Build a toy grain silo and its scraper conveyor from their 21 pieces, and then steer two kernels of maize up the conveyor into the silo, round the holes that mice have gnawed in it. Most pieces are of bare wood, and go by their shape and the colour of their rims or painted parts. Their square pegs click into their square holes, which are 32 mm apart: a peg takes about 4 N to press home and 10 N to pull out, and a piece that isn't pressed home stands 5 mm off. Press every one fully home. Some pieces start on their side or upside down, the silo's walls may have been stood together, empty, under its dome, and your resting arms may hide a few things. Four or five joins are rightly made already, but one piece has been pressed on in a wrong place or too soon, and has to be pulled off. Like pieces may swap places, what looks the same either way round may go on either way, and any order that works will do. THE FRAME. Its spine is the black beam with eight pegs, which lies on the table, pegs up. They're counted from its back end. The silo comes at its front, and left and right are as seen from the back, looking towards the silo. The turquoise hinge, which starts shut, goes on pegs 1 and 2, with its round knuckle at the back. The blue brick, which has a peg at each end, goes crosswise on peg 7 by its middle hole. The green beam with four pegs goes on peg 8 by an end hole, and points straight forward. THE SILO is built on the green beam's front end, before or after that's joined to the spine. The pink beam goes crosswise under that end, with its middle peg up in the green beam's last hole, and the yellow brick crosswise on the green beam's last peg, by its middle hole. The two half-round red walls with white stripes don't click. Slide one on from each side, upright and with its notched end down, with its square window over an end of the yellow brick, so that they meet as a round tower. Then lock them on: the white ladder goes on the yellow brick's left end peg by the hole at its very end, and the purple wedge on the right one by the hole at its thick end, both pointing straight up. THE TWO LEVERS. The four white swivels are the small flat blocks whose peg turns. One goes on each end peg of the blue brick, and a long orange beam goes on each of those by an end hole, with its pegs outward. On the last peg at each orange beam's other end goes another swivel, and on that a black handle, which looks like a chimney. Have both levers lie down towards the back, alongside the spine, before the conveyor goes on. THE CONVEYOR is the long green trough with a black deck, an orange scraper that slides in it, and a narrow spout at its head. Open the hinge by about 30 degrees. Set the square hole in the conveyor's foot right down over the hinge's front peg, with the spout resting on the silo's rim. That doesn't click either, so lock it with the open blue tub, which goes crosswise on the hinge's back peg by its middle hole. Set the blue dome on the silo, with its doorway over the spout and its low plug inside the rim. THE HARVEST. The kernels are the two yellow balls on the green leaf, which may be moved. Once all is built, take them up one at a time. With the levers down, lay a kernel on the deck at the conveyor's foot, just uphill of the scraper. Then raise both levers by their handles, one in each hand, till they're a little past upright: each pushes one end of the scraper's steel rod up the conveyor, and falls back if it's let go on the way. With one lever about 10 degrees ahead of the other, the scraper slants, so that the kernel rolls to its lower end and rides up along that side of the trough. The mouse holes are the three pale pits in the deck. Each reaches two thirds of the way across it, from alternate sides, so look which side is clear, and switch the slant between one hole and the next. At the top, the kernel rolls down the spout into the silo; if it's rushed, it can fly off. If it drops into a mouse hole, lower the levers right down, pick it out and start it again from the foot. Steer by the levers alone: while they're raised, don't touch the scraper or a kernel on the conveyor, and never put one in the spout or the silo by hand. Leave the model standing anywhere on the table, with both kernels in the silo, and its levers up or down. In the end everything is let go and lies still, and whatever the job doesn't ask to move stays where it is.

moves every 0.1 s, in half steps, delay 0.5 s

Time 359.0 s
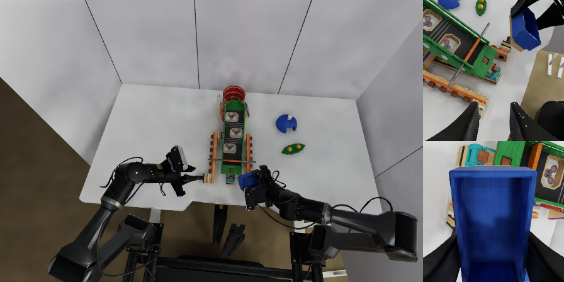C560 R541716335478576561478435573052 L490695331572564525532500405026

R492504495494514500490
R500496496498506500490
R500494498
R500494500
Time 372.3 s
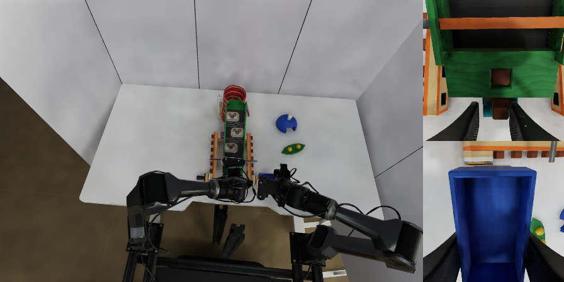C560 R565719334499585552503448585052 L524734343501587549600501495026

L396486507496496502500
L383490514494496500500
L382464504473484488534
L385440490452474473534
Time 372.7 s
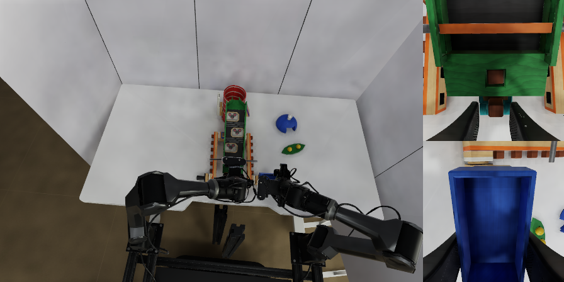C560 R565719334499585552503448585052 L524730342504587550600499494026

L425422461433482455520
L461418437426494441500
R472504502 L503440424431510429500
R446506502 L526462420440520420500
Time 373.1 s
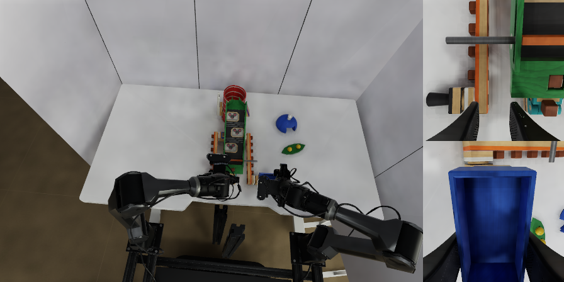C560 R565719334499585552503448585052 L504725345503590544600496500048

R412508504500500498490 L536484443460514413500
R392510506 L538496469475502407500
R392510506 L519506515496478414500
R398510505 L499514550511458421500
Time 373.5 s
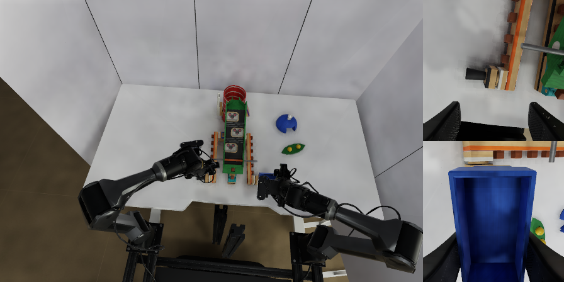C560 R564719334499585552503448585052 L496714339526596513595473513059

R412508504502500496490 L482518559518452445500
R420506506 L472520556517454463500
R436508506 L480508533513472481500
R448508506 L491500515507486489500
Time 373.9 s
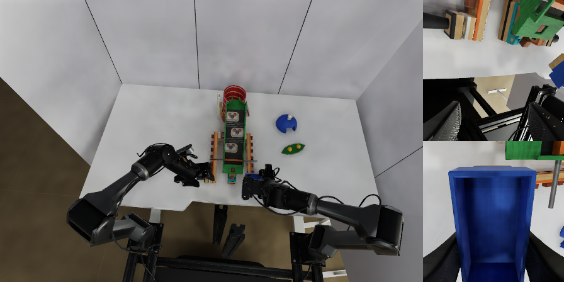C560 R545721334499586552503449586052 L500715333571570497569431522059

R472512508 L498494504504496494500
R489516513 L500496500
R499512510 L502496498
R499508508 L504496496
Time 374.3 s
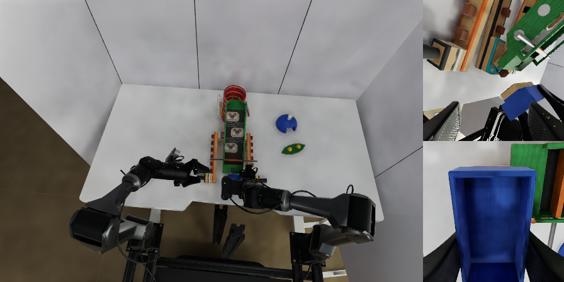C560 R533722335500586551502449586052 L496719341581556518549418529059

R500504506 L504496496
R500502506 L502496496
R500502506
R500502506
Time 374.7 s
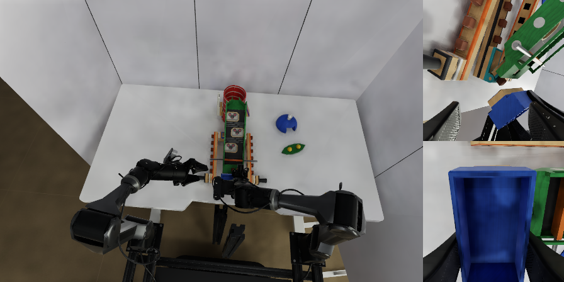C560 R530724335502586552501448586052 L496719342581554520548417528059

R500504504
R500504504
hold
hold
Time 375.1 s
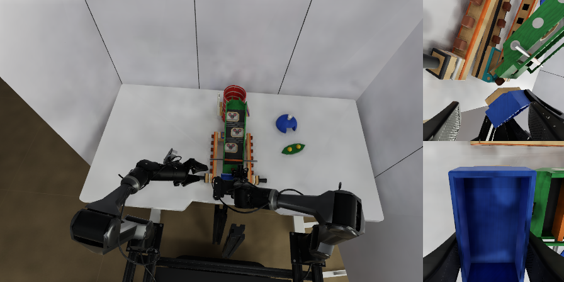C560 R530724336502586552501448586052 L496719342582553521547417529059

hold
hold
hold
hold
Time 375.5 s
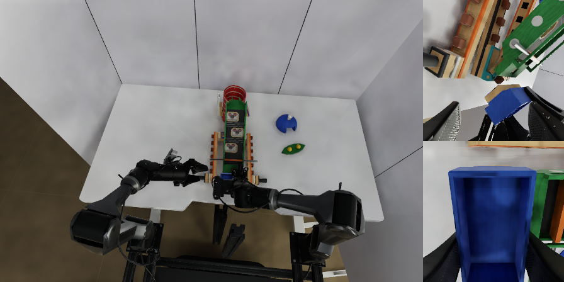C560 R529724336501585552501448585052 L496719341582553520547416529059

R500504504
R501508510
R501506510
R498504506
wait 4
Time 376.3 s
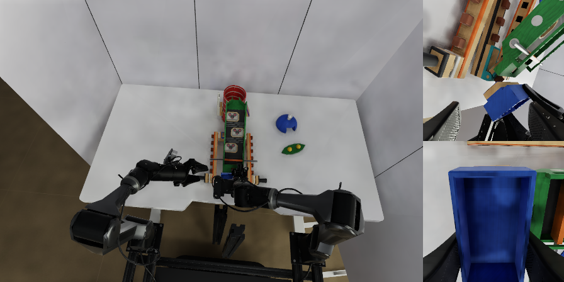C560 R530726338501585552501448585052 L496719341582553520547416529059

R498500502
R496500504
R498500504
hold
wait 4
